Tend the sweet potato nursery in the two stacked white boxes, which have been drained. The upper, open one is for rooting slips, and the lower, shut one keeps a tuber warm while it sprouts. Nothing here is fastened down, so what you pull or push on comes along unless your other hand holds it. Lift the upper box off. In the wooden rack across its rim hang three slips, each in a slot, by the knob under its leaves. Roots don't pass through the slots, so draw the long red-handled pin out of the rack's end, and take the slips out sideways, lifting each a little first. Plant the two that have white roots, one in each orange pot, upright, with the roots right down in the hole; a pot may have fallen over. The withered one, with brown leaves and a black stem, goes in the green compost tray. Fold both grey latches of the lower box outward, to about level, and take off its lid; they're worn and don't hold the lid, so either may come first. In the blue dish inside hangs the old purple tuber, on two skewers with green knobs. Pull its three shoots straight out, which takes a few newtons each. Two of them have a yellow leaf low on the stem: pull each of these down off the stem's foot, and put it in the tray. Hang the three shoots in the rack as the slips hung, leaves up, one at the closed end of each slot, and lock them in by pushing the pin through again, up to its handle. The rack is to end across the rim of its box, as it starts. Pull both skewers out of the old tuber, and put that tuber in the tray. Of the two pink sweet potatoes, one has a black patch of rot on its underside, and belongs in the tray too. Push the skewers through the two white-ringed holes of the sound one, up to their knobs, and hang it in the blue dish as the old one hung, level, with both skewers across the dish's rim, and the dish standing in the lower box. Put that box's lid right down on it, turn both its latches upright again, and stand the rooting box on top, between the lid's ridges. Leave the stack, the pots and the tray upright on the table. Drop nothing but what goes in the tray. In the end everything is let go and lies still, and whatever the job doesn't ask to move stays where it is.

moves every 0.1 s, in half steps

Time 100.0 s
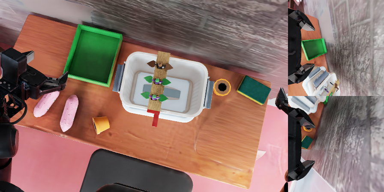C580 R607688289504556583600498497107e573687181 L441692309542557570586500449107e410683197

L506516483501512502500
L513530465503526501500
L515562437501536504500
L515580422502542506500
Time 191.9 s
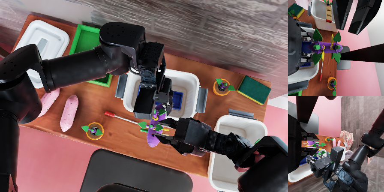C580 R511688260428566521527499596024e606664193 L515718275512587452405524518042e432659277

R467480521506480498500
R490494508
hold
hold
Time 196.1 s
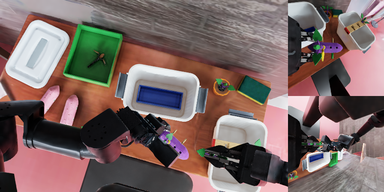C580 R541670243423561522527500596006e611647155 L518733258541591496438525426042e416676253

R548516469498502505495 L503572452498444501490
R542518476498500505495e468498444 L503572456496444501490
R535516480e479494461 L501568463496446501490
R530514484499500503495 L500564470498450501490
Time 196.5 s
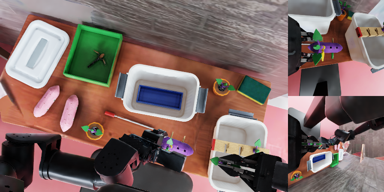C580 R549673239422559521526500597006e605648144 L518746253539591513472526408042e422686236

R519510489 L500554477498468501490
R512508493 L499546481496486501490
R506504498 L500538494
L499536496e503506469
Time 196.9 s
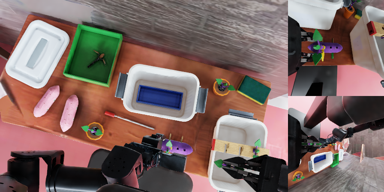C580 R551674237421558521526501597006e604648142 L518755251537591516481525405042e425689226

L499522496e502504478
L497510493
L500504494
L500504494
L500504494
L500504494
L500504494
L500504494
L500504494498500501519
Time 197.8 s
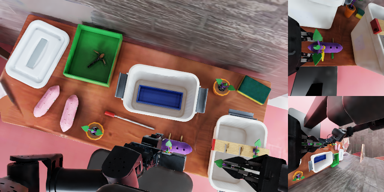C580 R551674238421558521526501597006e604648142 L518756251537591517481525405042e425690224

L500504494498500501519
L500504494498500501517
L499502496498500501505
L499502496
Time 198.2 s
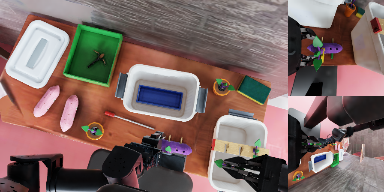C580 R551674238421558521526501597006e604648142 L518756250537591516481524405059e425690223

hold
hold
L484488504
L469474508
R497498503499500503495 L449456517
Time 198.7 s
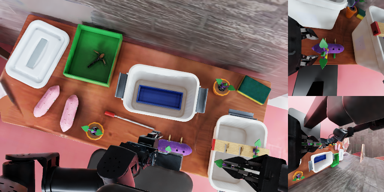C580 R551674238421558521526501597006e604649142 L514753251537592515481523404059e421688225

R495496508498502507495 L439444521499502498500
R489498521497506514495 L466436523486512486500
R484500532496508518495 L495430526474522476500
R479516542496508523495 L516414543467522470493
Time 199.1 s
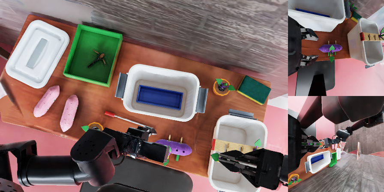C580 R549674241417551523530505595006e605650145 L509742252546589499474513404059e409683230

R474532550494510524495 L527402550464518467493
R469548554493510526495 L536388557461512464482
R468554557493508526495 L536384557459510464486
R468560561493510528495 L541380559461504464481
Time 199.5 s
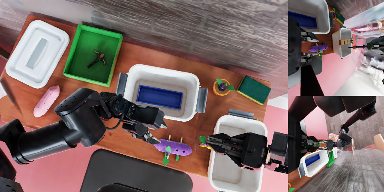C580 R543685253411536528535517592006e604658154 L517718259566566463461487409040e410681237

R466560564495510527495 L543380557459500464487
R471552549497508520495 L534408545470492473492
R480538537497506516495 L525434538482486481500
R491518521499504509495 L512468515490492491500
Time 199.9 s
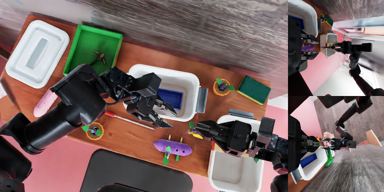C580 R538694262408525532538524589006e598668160 L523701266577545455462476411030e417684239

R495504508 L504490505
R499496503
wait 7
L522510490501500502500
L544520479502502506500
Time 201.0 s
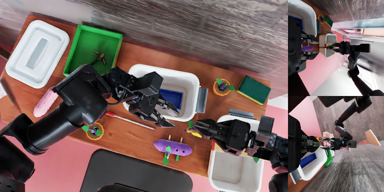C580 R538695262408524532538524589006e597669161 L526702266577545456463476410030e419684239

L551524470
L546522474
L541524474
L541524474
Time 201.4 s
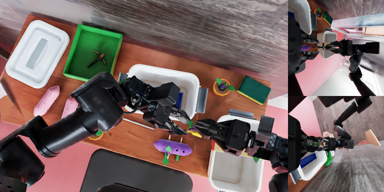C580 R538695262408524532538524589006e597669161 L534706261576547455463475410030e425686238

L524514485500502500470
L509504495500500500470
L501500502500500500481
L500500500500500500488
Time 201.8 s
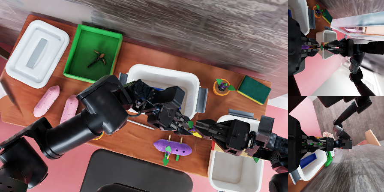C580 R538694262408524532538525589006e597669161 L537708259576547455463475411012e426687238

L500500500500500500488
L500500500500500500488
L495514498
L488530496
L481544494
L479546495
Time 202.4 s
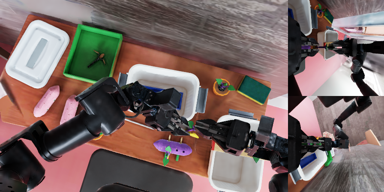C580 R538695262408524532538525589006e597669161 L535713259577546455462476411012e424687236

L465532504
L454516513
L467506515
L489502506
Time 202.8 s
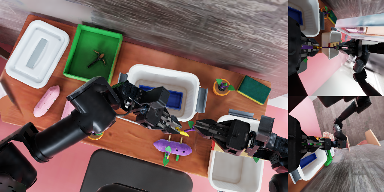C580 R538695262408524532538524589006e597669161 L528716261576547455463475411012e420686235

hold
hold
R515502507498512494495 L471506507504498505490
R533504513496524489495 L443512513506494511490
R552510506494540483495 L409514530507490519490
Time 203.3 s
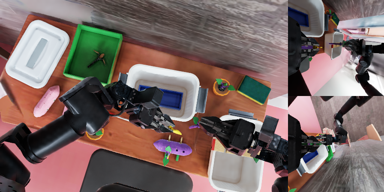C580 R543695265415529544551523583006e597668157 L521718262575551458466475409012e414684234

R565512501492550479495 L390512542508490522490
R565514486489554483495 L385500558510490522490
R564514478492554484495 L389490568508492521490
R563516468492556484495 L394480576507494519490
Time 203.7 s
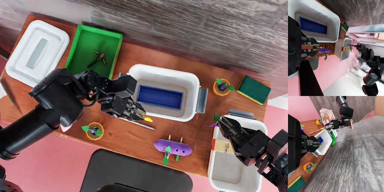C580 R557697265444542571582516555006e590664142 L499717273568564465475475406012e401677236

R563516463492556484495 L397478584508494516490
R560514460492556486495 L398474586510494515490
R560514460492556486495e407496439 L396476586508494516490
R553512454493558488495 L398482586508496516490
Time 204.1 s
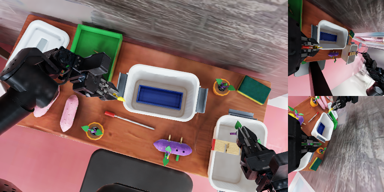C580 R571699259483550585598506516006e574662129 L478713289562573470480477405012e393668241

R547510450494558489495 L400488587508496516490
R533514445495550491495 L412510584508496514490
R522518445495544493495 L420530583507496512490
R507530463496526500495 L435560578504498511490
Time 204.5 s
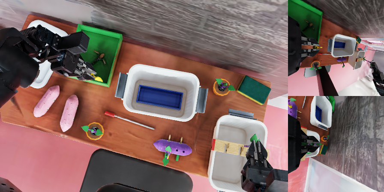C580 R579701249515552584598499482006e558659122 L461717305555579474484480403012e390663246

R496540482497508503495e509482490 L443580577504500511490
R498528494e532486494 L456590566501500508490
R496516495 L465590560502500506490
R497504497 L480584537
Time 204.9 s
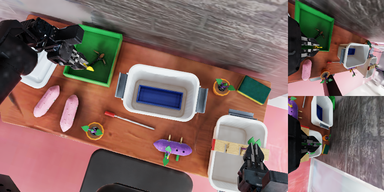C580 R579705248517553583598500480006e560657120 L452735317551583476484481403012e398666252

R499504496 L491578521
R499504498e520492497 L498560507
Re523490498 L501542502
R497504497 L501518502501500502514
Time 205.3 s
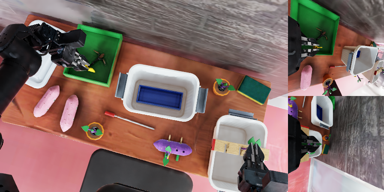C580 R579705248517553583598500480006e562656120 L451745319551583476485481403012e403669254

R497504497 L501506502501500502507
R499502498
R499502498
hold
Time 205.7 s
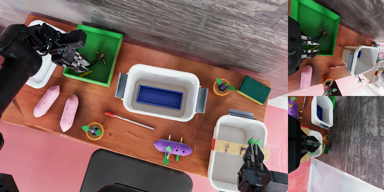C580 R579705248517553583598500480006e562656120 L451746319550583476485481403019e404669255

hold
L501500502500500500518
L500500500500500500518
L498500501500500500512
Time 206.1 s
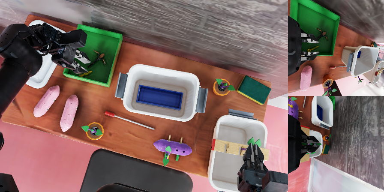C580 R579705248517553583598500480006e562656120 L452746319550583476485481403034e404669255

hold
hold
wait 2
L500468500
L500436500
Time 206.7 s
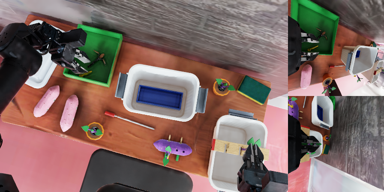C580 R579705248517553583598500480006e562656120 L452744319550583475485481403036e403668255

L499426503
L498432501
L497462499
Re509496501 L497488499
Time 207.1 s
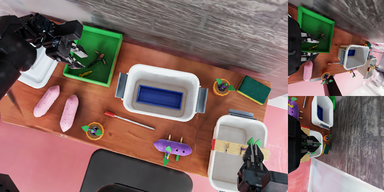C580 R579705248517553583598500480006e562656120 L452732319550583476485482403036e397665254

Re509496501 L499502496
hold
hold
hold
R500506500
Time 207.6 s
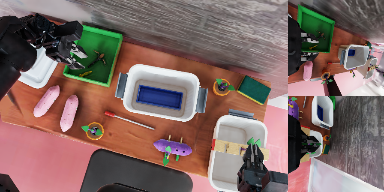C580 R579705248517553583598500480006e563655120 L452732319550583476485481403036e397665253

R497512499
R499510498
R500510500
R501512502
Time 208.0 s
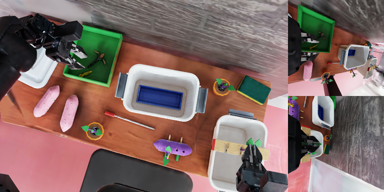C580 R579708247517553583598500480006e563655120 L452732319550583476485481403036e397665253

R499514503
R499506503
R501506502
R501510502
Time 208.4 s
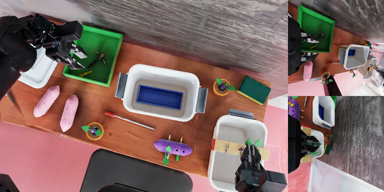C580 R579710248517553583598500480006e563656120 L451732319550583476485481403036e397665253

R501514502
R499508503
hold
hold
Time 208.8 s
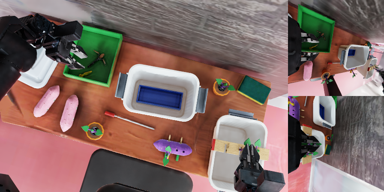C580 R579711248517553583598500480006e563657121 L451732319550583476485481403036e397665253

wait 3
R501514502
R502528506
R500536506
R501534508
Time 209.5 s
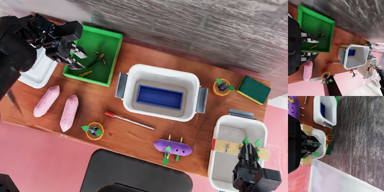C580 R579717249517553583598500480006e563659122 L451732319550583476485481403036e397665253

R500532504
R501530502
R501518502
R500506500
